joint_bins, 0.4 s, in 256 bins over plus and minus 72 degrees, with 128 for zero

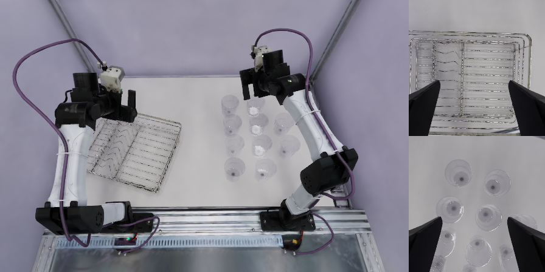R joints 17 94 100 -47 3 0, 419 -187 289, 74 17 -65, 26 -97 4, 89. L joints 2 72 87 -58 12 12, 317 284 309, 72 -19 -66, -26 -97 -1, 89. Camera -177 5 960, 51 0 -86, -1 -100 -1

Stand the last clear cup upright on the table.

120 99 110 119 123 125 254 128 128 128 128 128 128 254
